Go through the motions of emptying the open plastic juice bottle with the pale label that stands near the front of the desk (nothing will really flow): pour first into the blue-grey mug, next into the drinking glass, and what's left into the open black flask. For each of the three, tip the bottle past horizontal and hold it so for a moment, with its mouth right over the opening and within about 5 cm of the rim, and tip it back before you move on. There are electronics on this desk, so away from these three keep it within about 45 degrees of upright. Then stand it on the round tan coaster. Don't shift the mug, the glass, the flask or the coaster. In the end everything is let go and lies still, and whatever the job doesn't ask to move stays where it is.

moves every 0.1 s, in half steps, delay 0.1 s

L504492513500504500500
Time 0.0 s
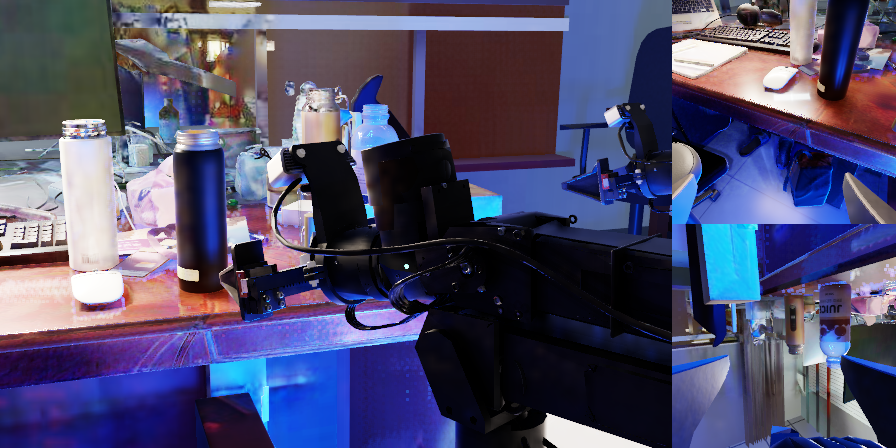C514 R585554525430524567431497428088 L484553416430523567570503572087

L508484524500510500500
L516468553502518500500
L520456576502524500500
L526448600504528501500
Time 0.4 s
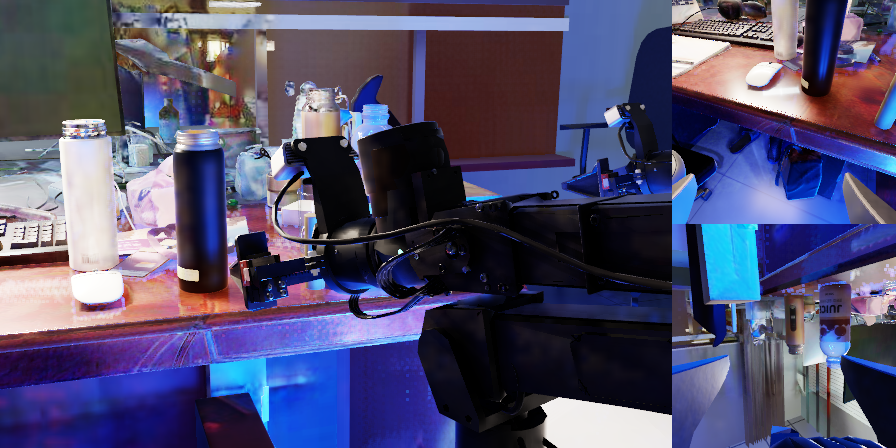C514 R585554525430524567431497428088 L488553425439528574578503563087

L526444612506528501500
L529448620506528501500
L527448620506526499500
L527452620506526499500
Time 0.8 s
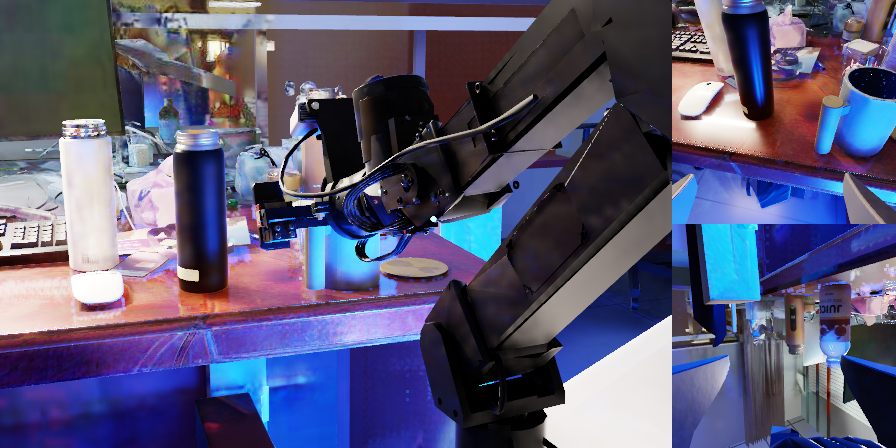C514 R585554525430524567431497428088 L493546446455531584588502547087

L529456620506526499500
L532462623506526501500
L532462625506524501500
L532466623506524501500
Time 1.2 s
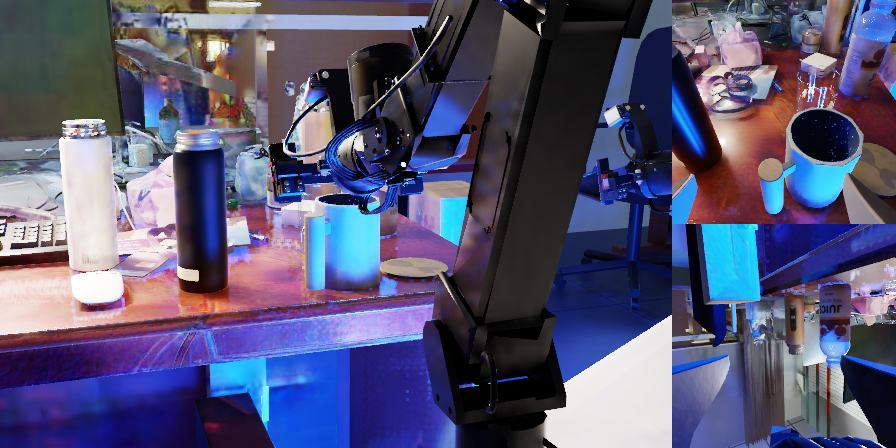C514 R585554525430524567431497428088 L498541470469530590595500532087

L532466623508524501500
L532470623508526501500
L532472623506526503500
L532476623506526503500
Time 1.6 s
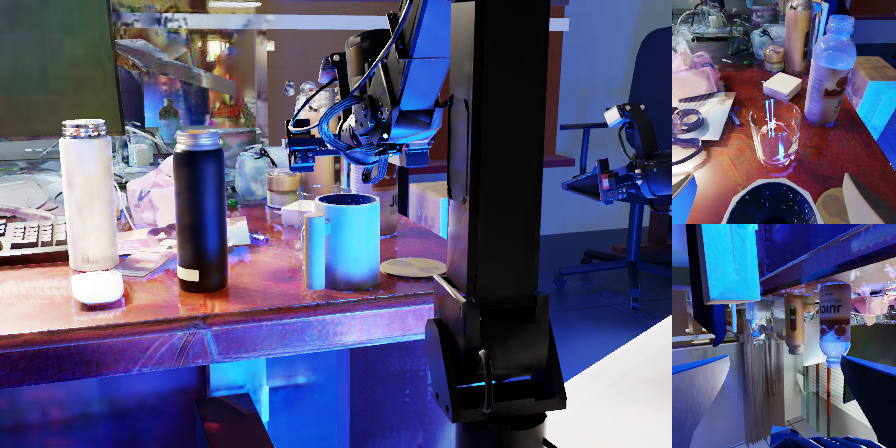C514 R585554525430524567431497428088 L504537494483528595598499518087

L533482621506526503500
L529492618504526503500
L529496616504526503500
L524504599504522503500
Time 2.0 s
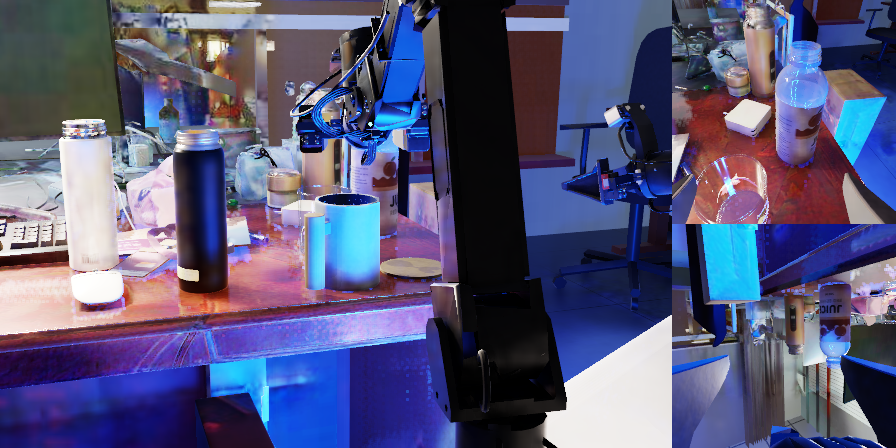C514 R585554525430524567431497428088 L508536517498525597600499502087

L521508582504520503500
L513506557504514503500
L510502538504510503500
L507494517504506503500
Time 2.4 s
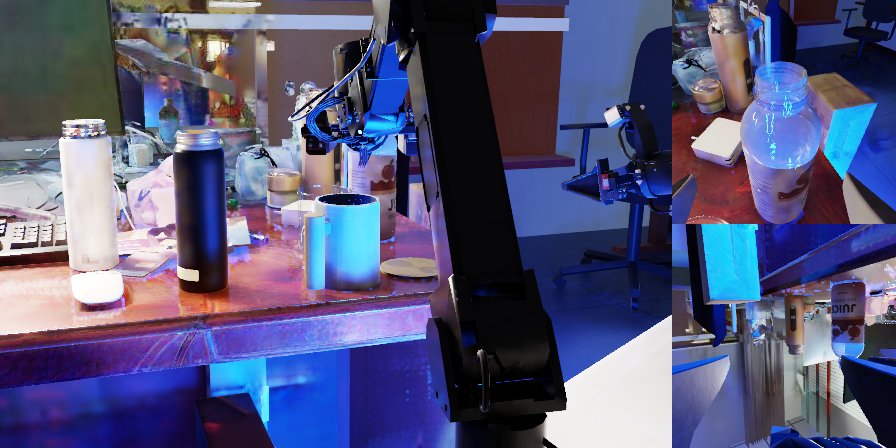C514 R585554525430524567431497428088 L511539530507525597600499493087

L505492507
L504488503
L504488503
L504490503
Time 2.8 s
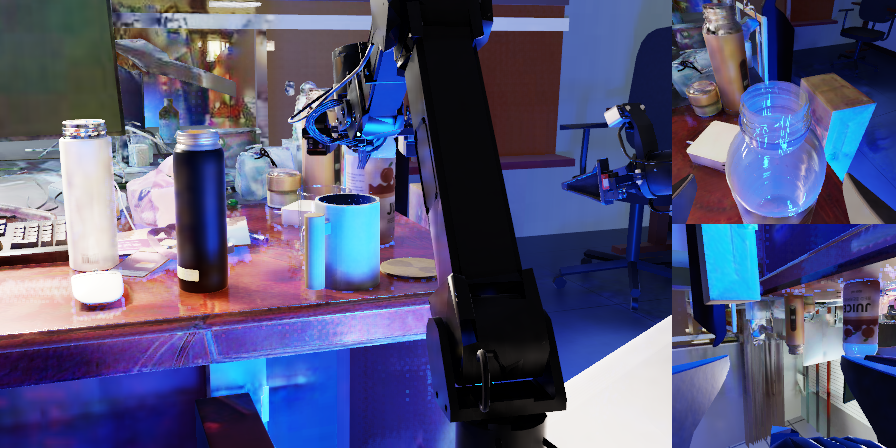C514 R585554525430524567431497428088 L511539530507524597600500493087

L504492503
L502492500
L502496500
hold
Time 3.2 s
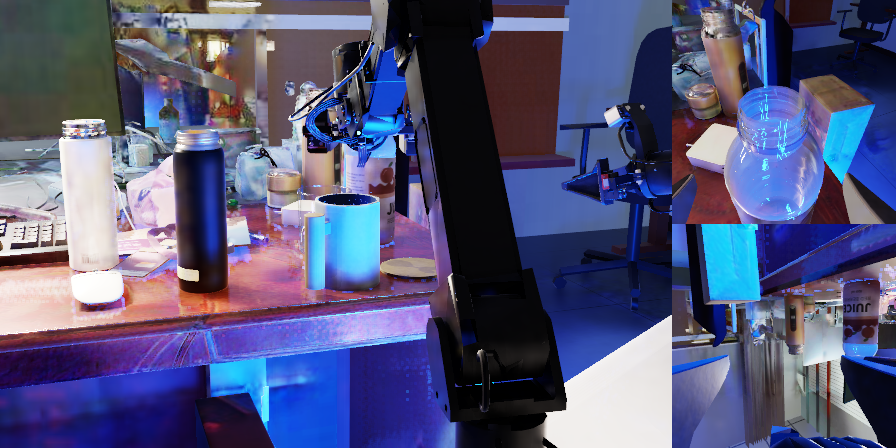C514 R585554525430524567431497428088 L511538530508524597600500492087

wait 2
L501506506
L500514510
L503532521494498499500
L503544529488498500500
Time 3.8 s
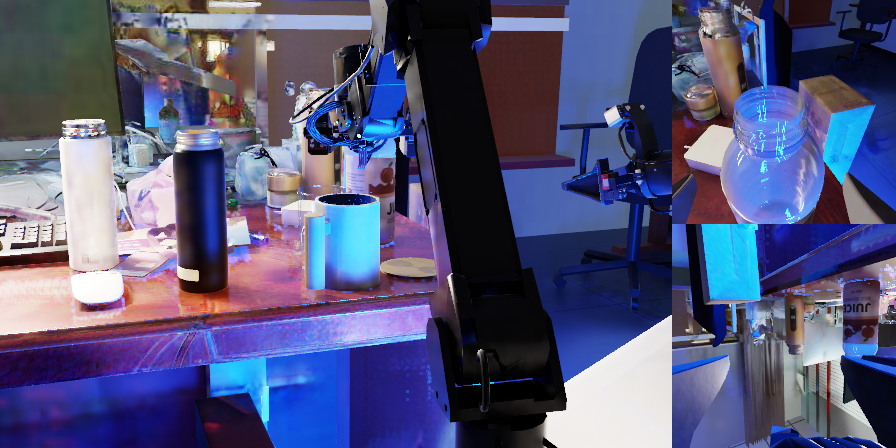C514 R585554525430524567431497428088 L512540533508524597600500491087

L503544531486496500500
L501540529488496500500
L498528522494496501500
L498520514
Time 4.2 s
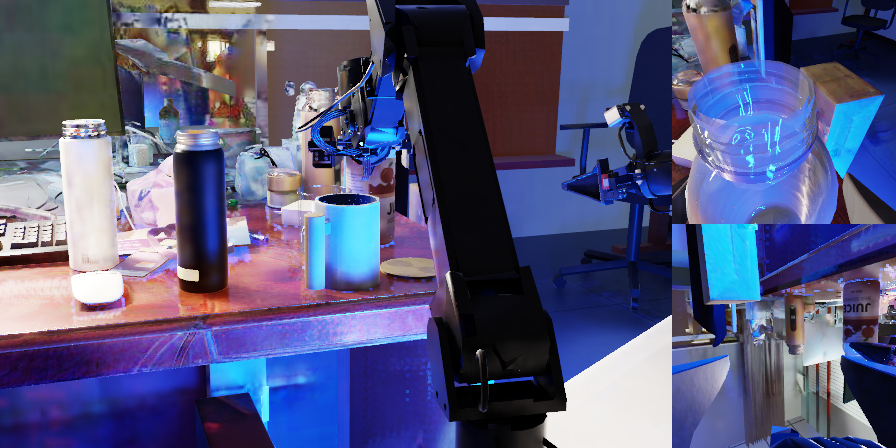C514 R585554525430524567431497428088 L513547538508530595600500492087

L496512510
L497508508
L497506504498498500460
L498506502498498500460
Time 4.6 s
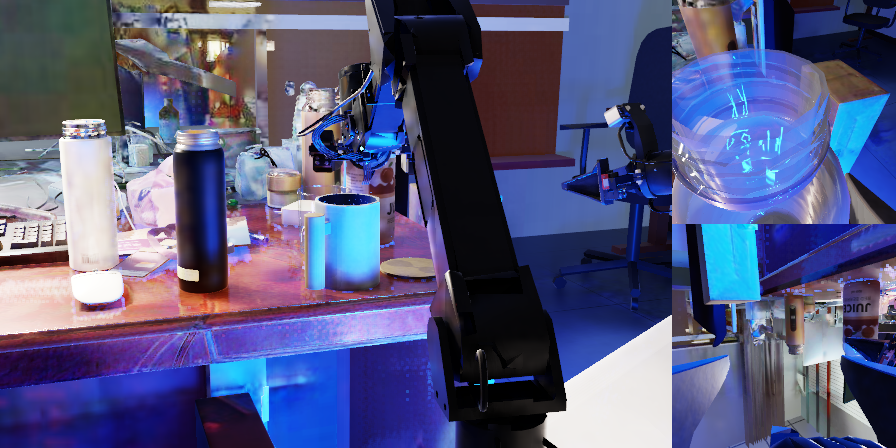C514 R585554525430524567431497428088 L513548540507530595600500492074

L498506500498500500460
L498506500498500500460
L498506500498498500460
L498506500498500500460
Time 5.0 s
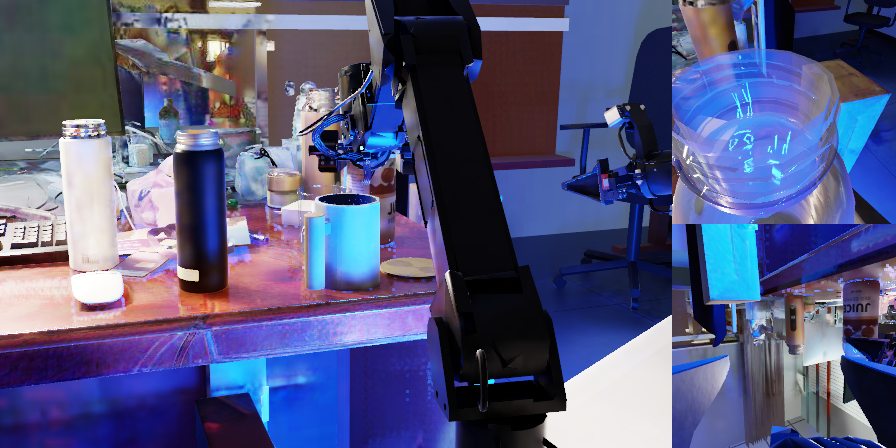C514 R585554525430524567431497428088 L513548540507530595600500493072

L498492500
L498478500
L498460498
L498440498
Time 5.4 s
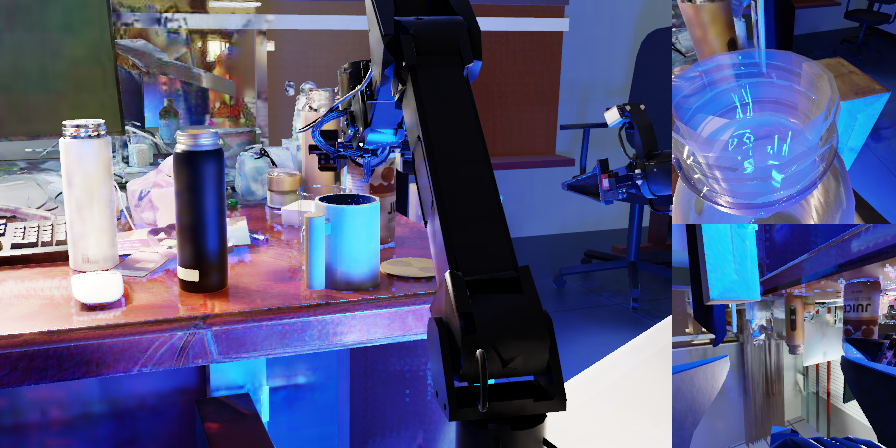C514 R585554525430524567431497428088 L513548540507532594600500493072

L498434500
L498432502508498501490
L498454500506498501490
L500468500
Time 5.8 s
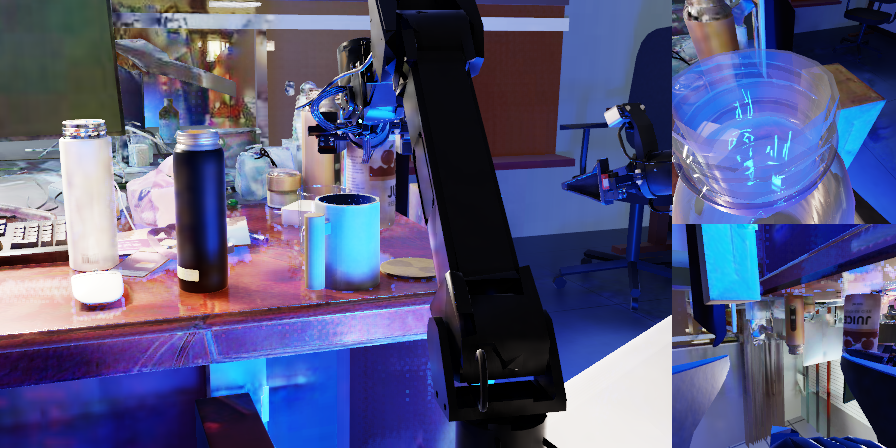C514 R585554525430524567431497428088 L512541540507533594600500493072

L500472500
L500470500508500501490
L500470500508500501490
L500470500508500501490
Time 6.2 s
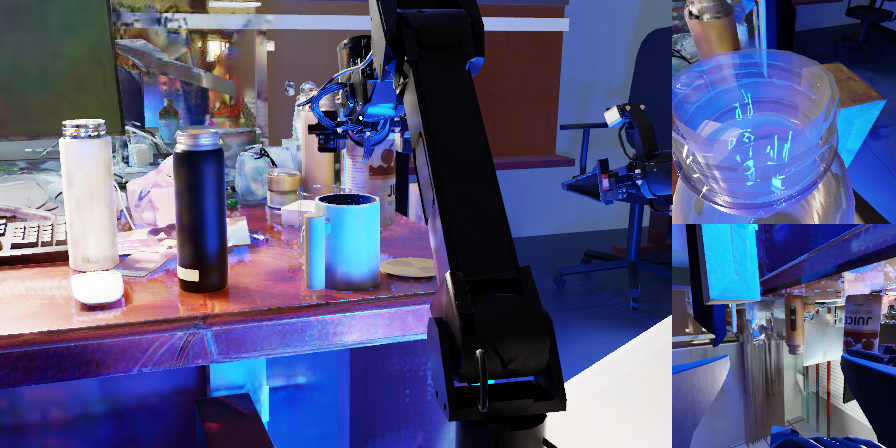C514 R585554525430524567431497428088 L512541540507534594600500493072

L500476502506500501490
L500486502
L502494500
hold
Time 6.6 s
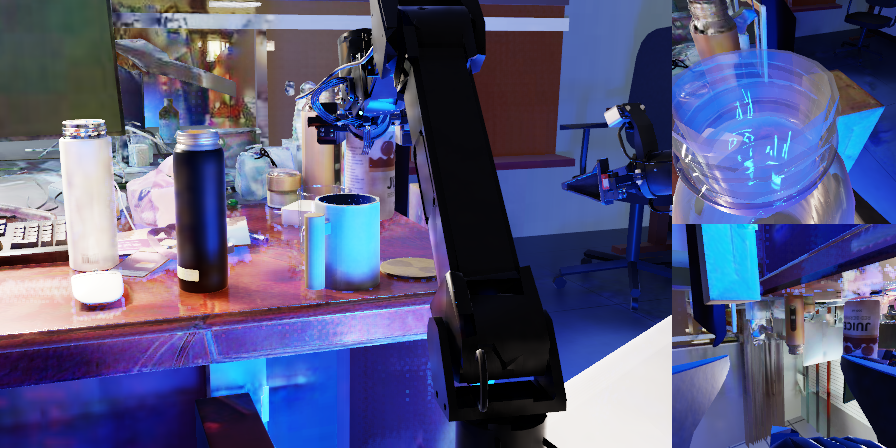C514 R585554525430524567431497428088 L512538540507531595600500493072

hold
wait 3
L503498494501496496490
L506498489500492490490
L514500474497482479490
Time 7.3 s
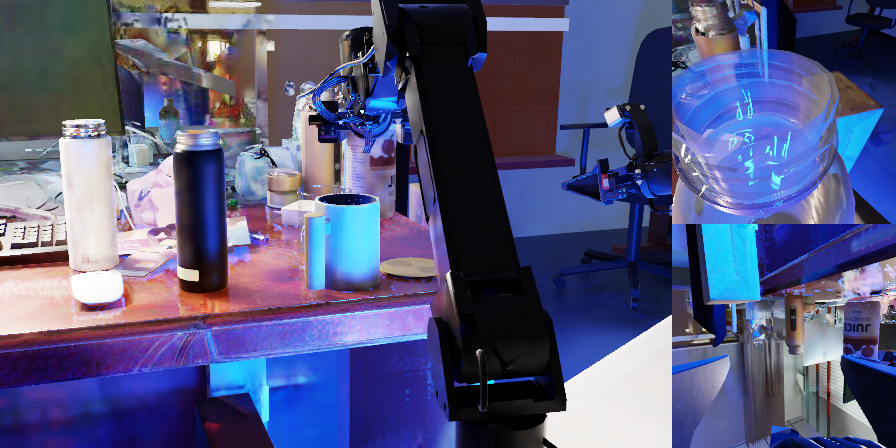C514 R585554525430524567431497428088 L513537539505531595600499495072

L521502461494474473490
L523502447495464467490
L520502438496458465490
L511506431494454463490
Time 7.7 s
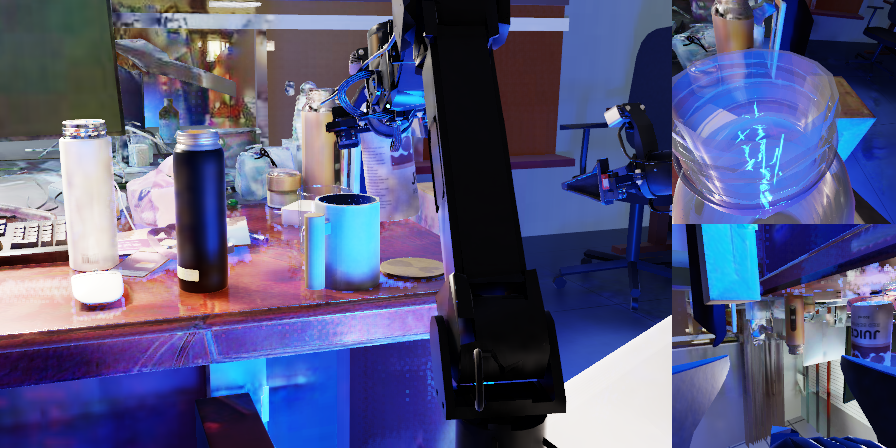C514 R585554525430524567431497428088 L518536529492534594597481515072

L506508428494452463490
L502514425494452465490
L503520423492452464490
L500524425494452463490
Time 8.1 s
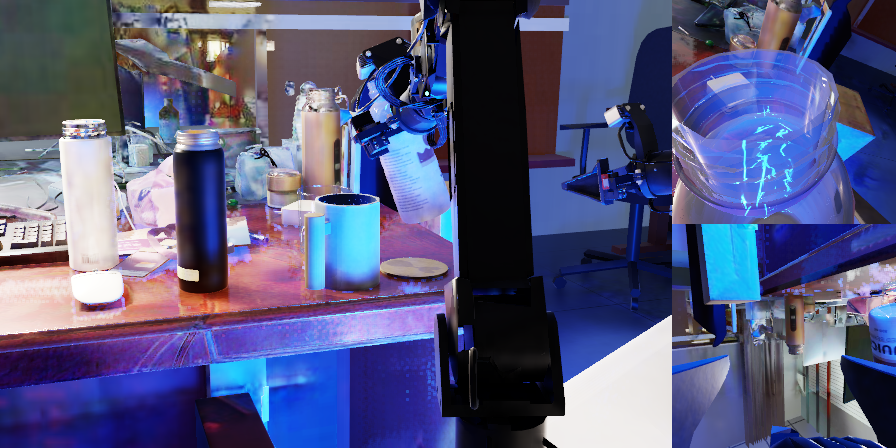C514 R585554525430524567431497428088 L520535517476538589585465538072

L498526427496452461490
L497528435499456459490
L498530441499458457490
L498530453503460456490
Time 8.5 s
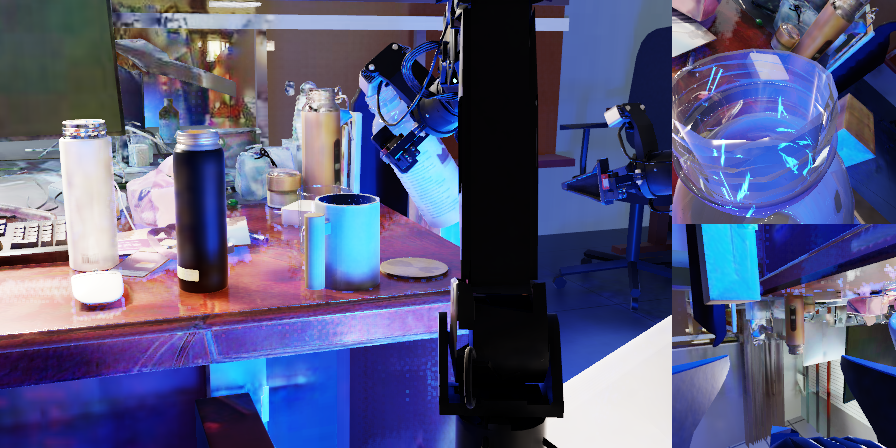C514 R585554525430524567431497428088 L521537504463547580558444559072

L496532463506464454490
L494532473508468453490
L495528481510468451490
L494526489510472449490
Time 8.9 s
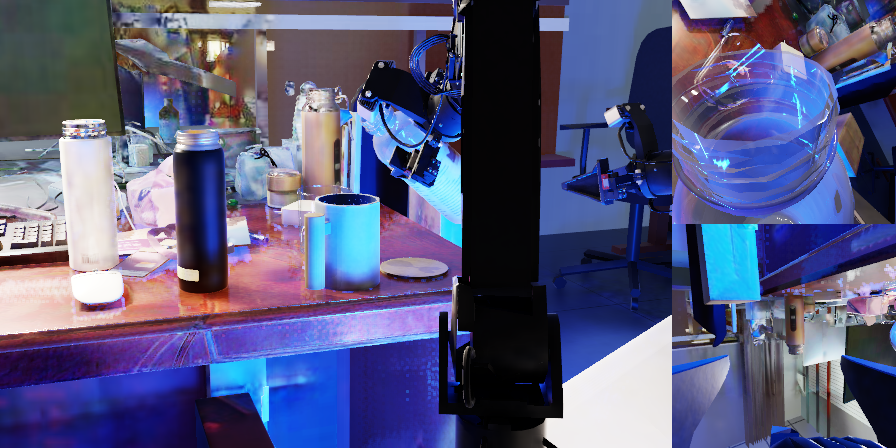C514 R585554525430524567431497428088 L522539499461552576527427563072

L491526492510474449490
L488522496512476449490
L488520498512476449490
L488518500512476449490
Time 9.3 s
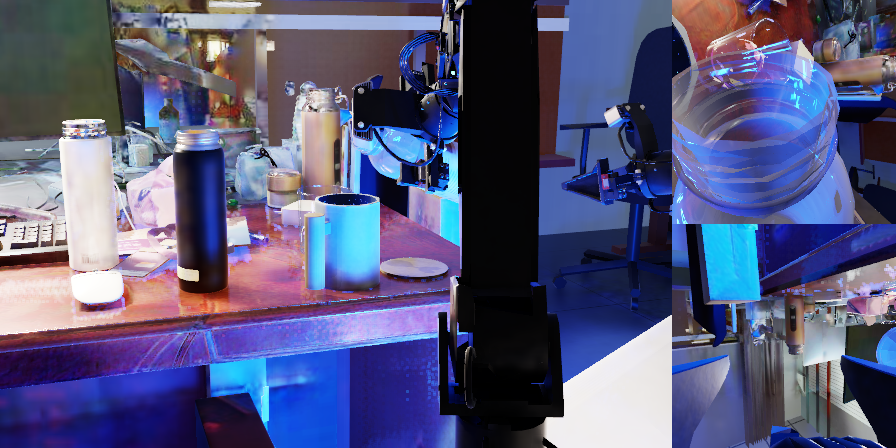C514 R585554525430524567431497428088 L520541499467555576494418557072

L486514502512476449490
L485510504515478448490
L485506506515478448490
L485504508515478448490
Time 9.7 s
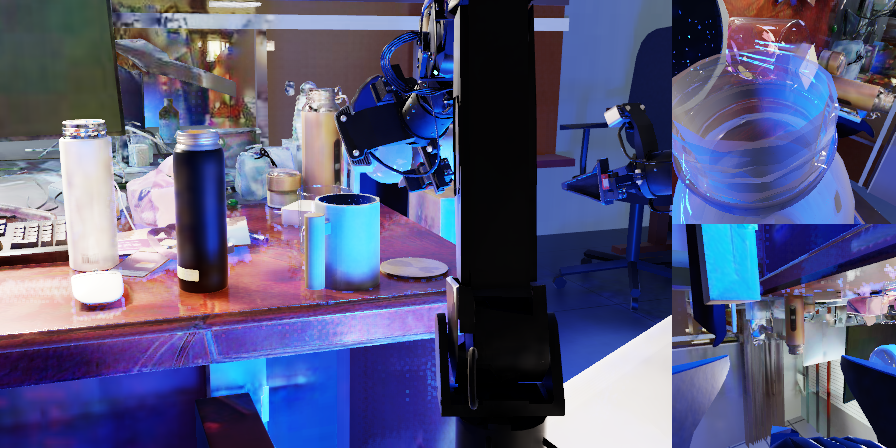C514 R585554525430524567431497428088 L517541500474557578461420545072

L487502508513480447490
L489500508512482453490
L490500509509486459490
L493504505505490470490
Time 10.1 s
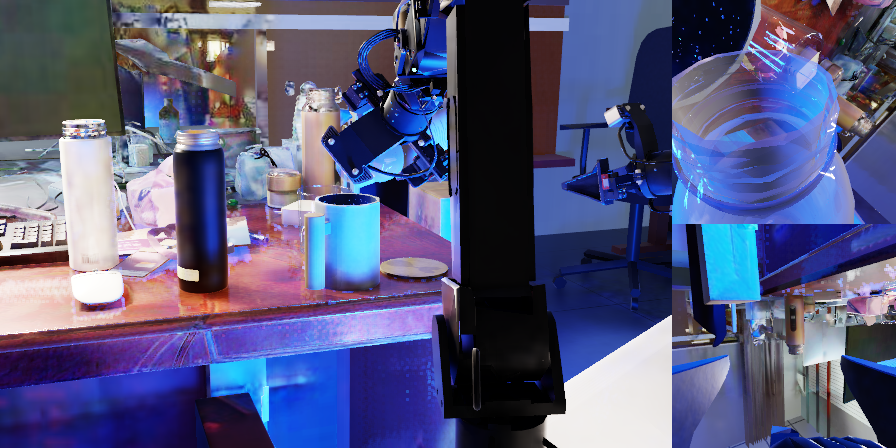C514 R585554525430524567431497428088 L514540502480556580435431532072

L495506503504492478490
L498510502500496488490
L500510500499498494490
L500512500
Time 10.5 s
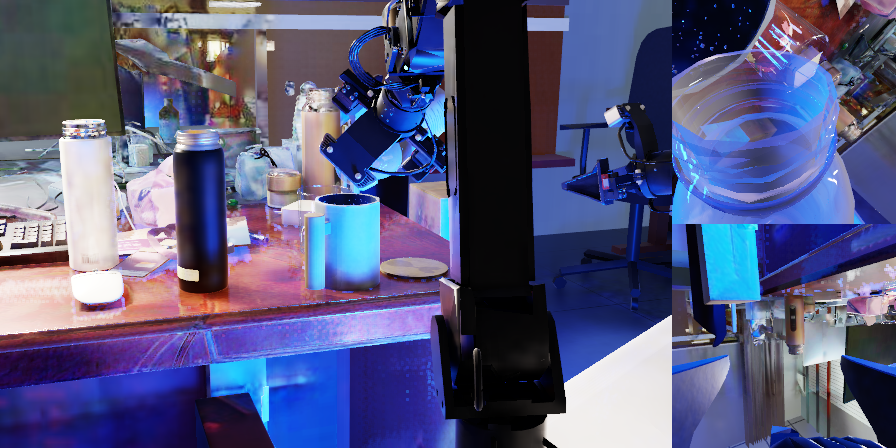C514 R585554525430524567431497428088 L514539502483556581429436529072

L500512500
L500512500
L500512500
L500512500
L500510500
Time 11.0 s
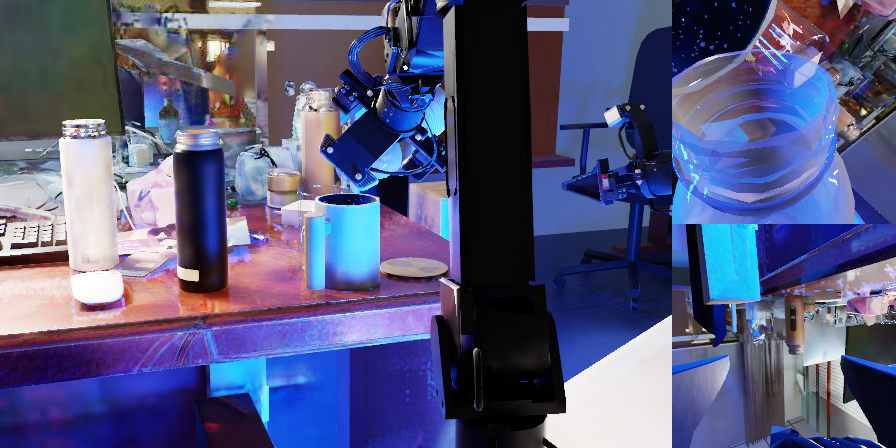C514 R585554525430524567431497428088 L514539502483556581428436528072

L500508498
L500504498
L500504498
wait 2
L502504498495502505490
L502504498492502511490
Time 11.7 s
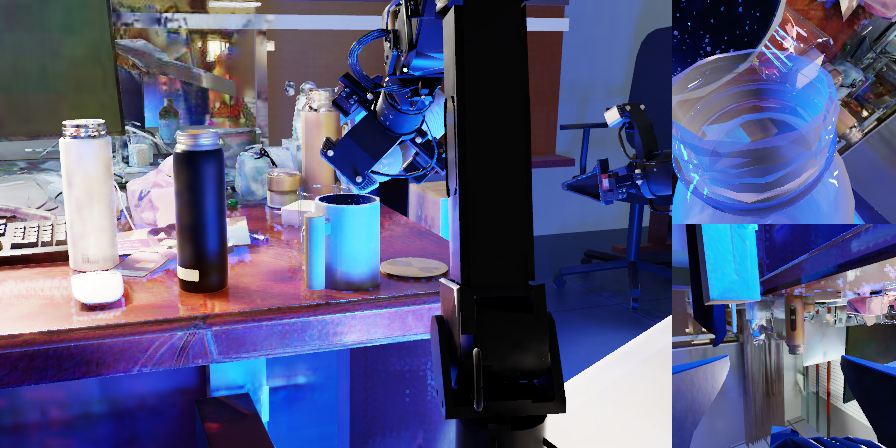C514 R585554525430524567431497428088 L514540502483557580428437529072

L504506499488504524490
L506504499484506536490
L507506497476508545490
L507508495472508548490
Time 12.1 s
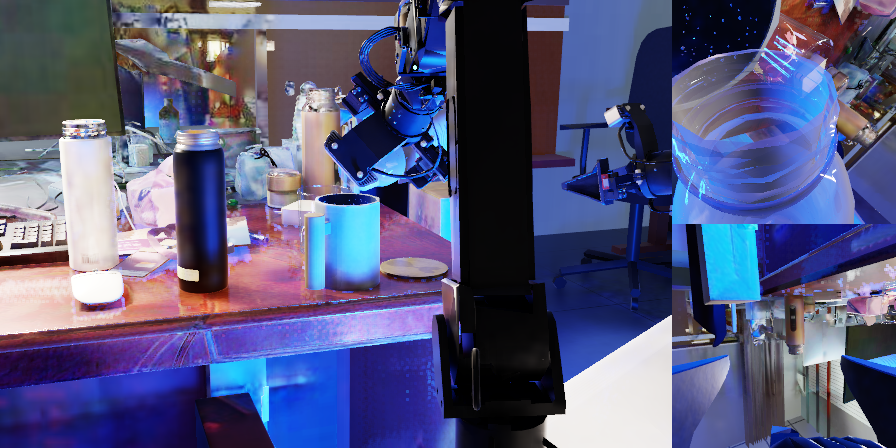C514 R585554525430524567431497428088 L515542502477561576439430537072

L505508495470510550490
L505508493470510550490
L503504492468512549490
L501500492468512549490
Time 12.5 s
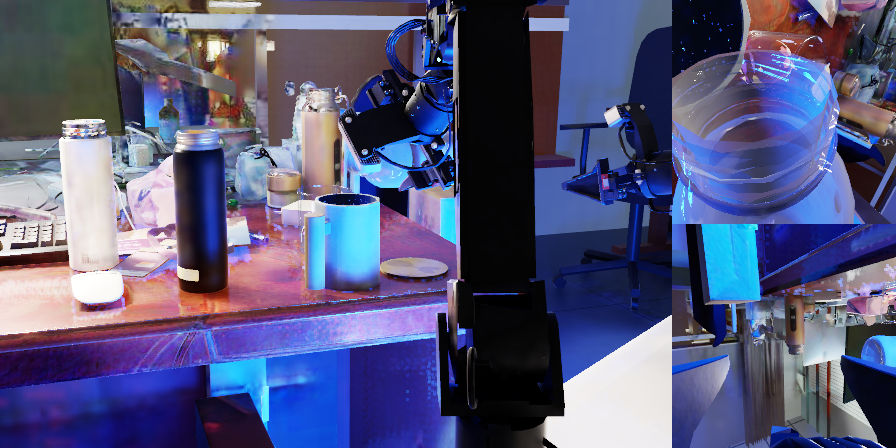C514 R585554525430524567431497428088 L518544502463566566466425556072

L499498492466512549490
L497496493463512551490
L495494495463512551490
L492490497462512548490
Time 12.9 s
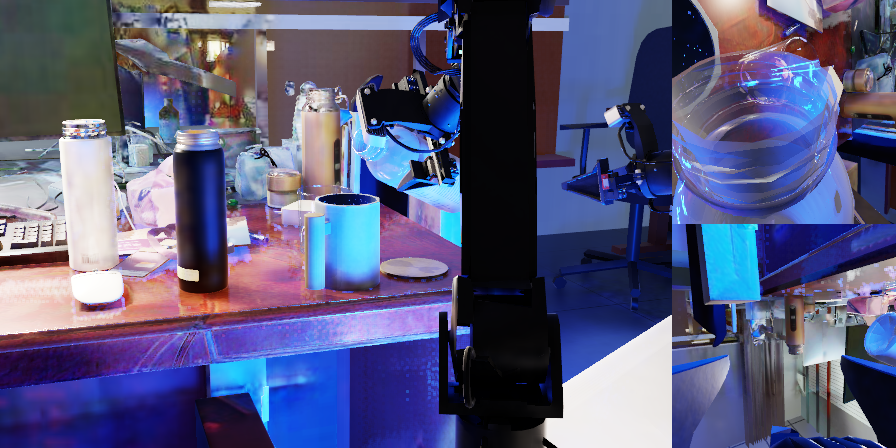C514 R585554525430524567431497428088 L519544502452566557489430571072

L489488502462514548490
L487488506462516548490
L481490517462516546490
L477490529462516544490
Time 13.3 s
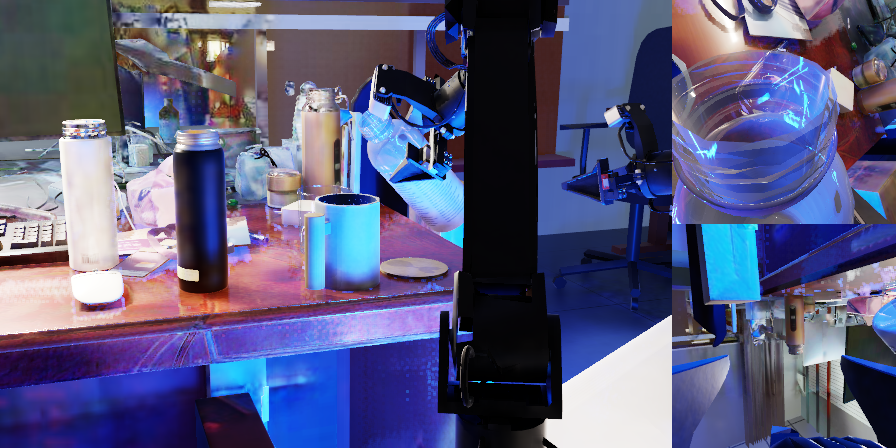C514 R585554525430524567431497428088 L518543505439563548516450585072

L475494539472514534490
L475498540480512523490
L478502549495506503490
L478506557508502489490
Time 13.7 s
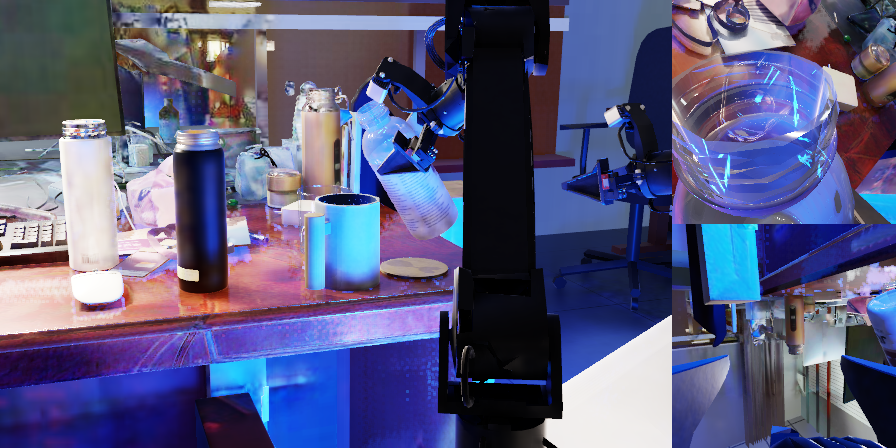C514 R585554525430524567431497428088 L516543515436561547528462588072

L484514558520496475490
L489516557528492466490
L492510551533488461490
L494504546535484459490
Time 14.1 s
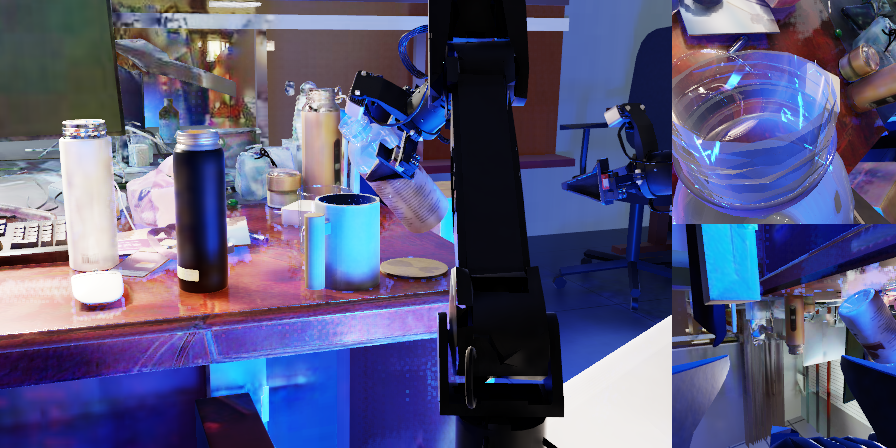C514 R585554525430524567431497428088 L513547525446565553518447583072

L494500537535482459490
L492498533535480459490
L489496531535478459490
L488496526533476459490
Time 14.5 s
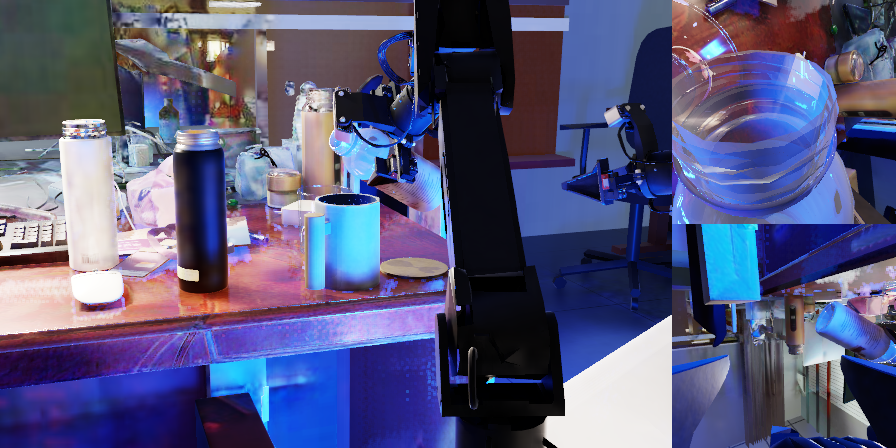C514 R585554525430524567431497428088 L511548532457565563489428568072

L486494522531476459490
L487490520531478459490
L485486520531476457490
L483478517531476457490
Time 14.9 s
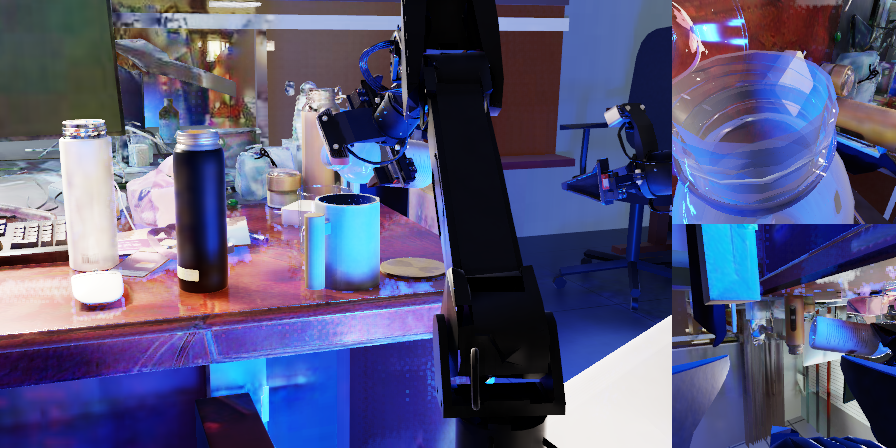C514 R585554525430524567431497428088 L509549536464564567464424554072

L483472515533476457490
L484472512531476457490
L486466510529478460490
L487464508526482466490
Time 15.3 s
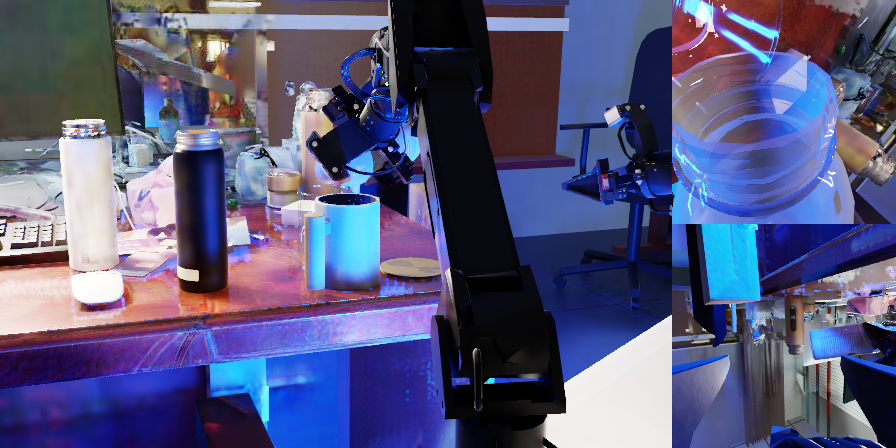C514 R585554525430524567431497428088 L505548538470561573435431531072

L491470505520488475490
L493474505515490482490
L499476504511494492490
L502476502509498497490
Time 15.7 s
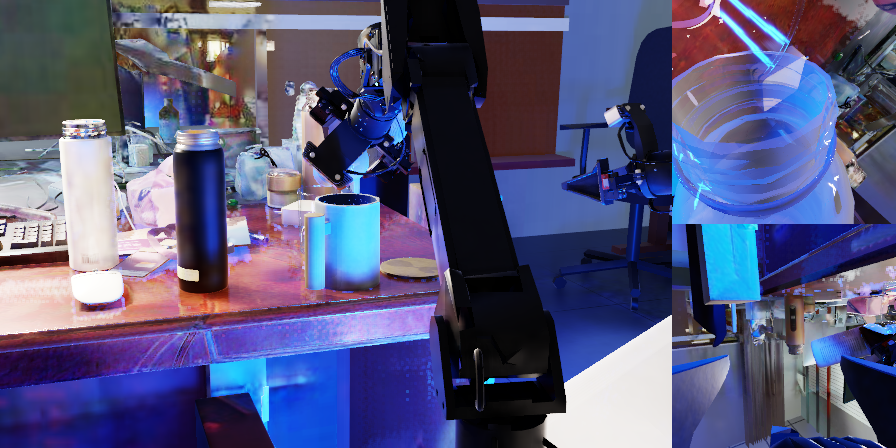C514 R585554525430524567431497428088 L504547539473559576425438521072

L502478502506500499490
L502476500
L500476500
L500476500
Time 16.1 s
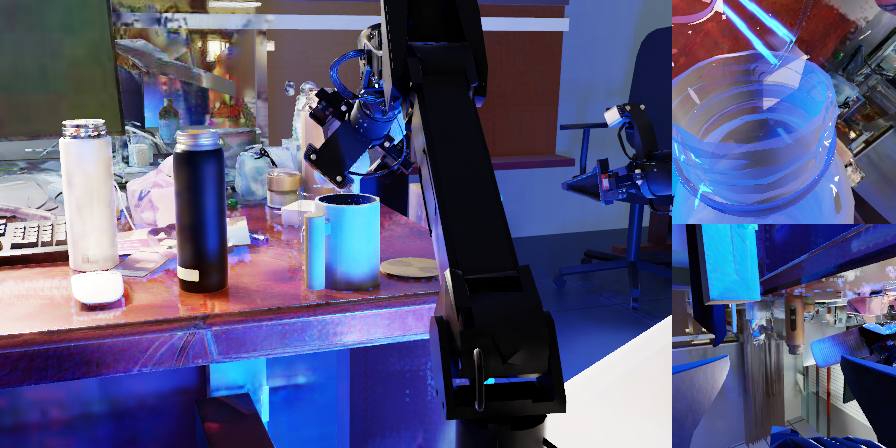C514 R585554525430524567431497428088 L504546539473558577424438521072

L500482500
L500492502
hold
hold
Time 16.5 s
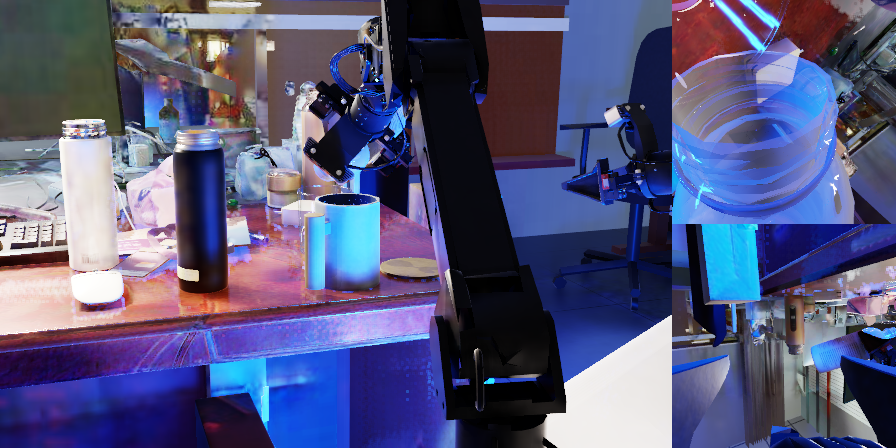C514 R585554525430524567431497428088 L504544539473557578425437520072

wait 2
L502502498497502506490
L505504497492506511490
L511510494484512524490
L513516492478516533490
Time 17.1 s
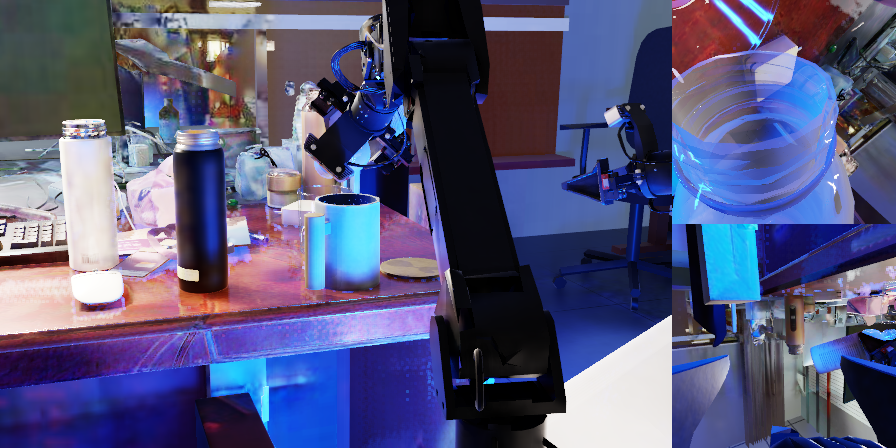C514 R585554525430524567431497428088 L505542539472557577429434524072

L516526488473522540490
L516532486468524545490
L513528482466524547490
L513526480466524547490
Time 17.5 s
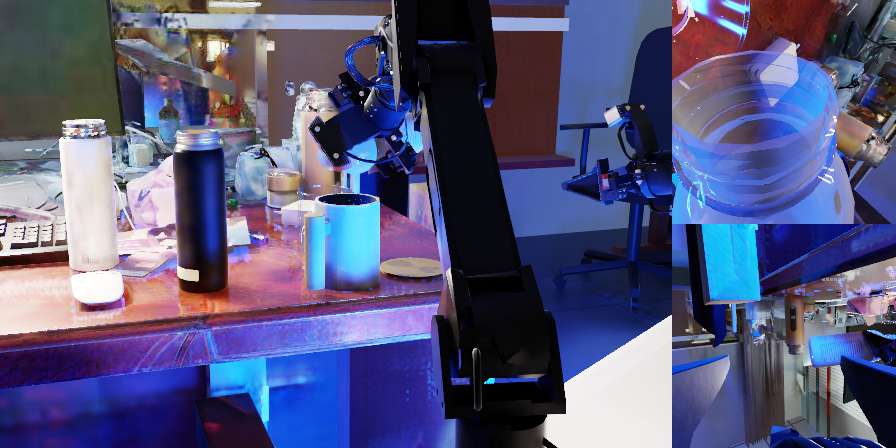C514 R585554525430524567431497428088 L508545537468561572452424544072

L514524476464524547490
L512522474464524547490
L509520469462524546490
L508516467462524546490
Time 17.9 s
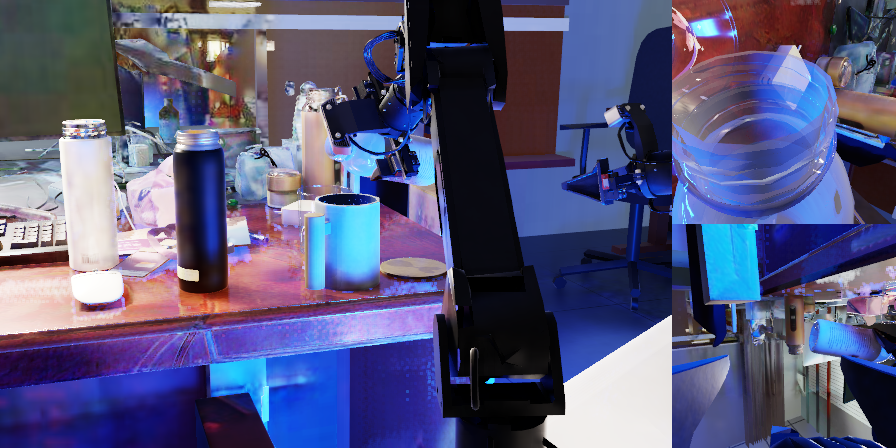C514 R585554525430524567431497428088 L512547533462566565481425564072

L500506462462522546490
L497498457462520546490
L488478449462520546490
L481466444464518549490
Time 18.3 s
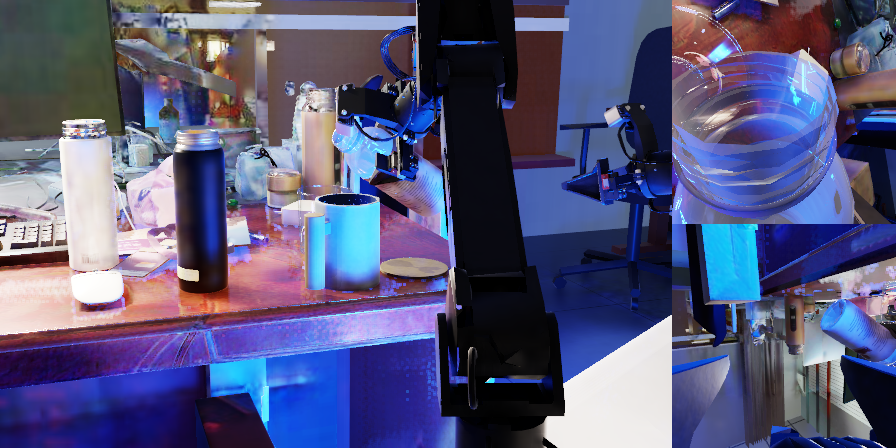C514 R585554525430524567431497428088 L513546526454568557509439579072

L465444431464516547490
L454428423466514545490
L436414419473508538490
L424410421480502533490
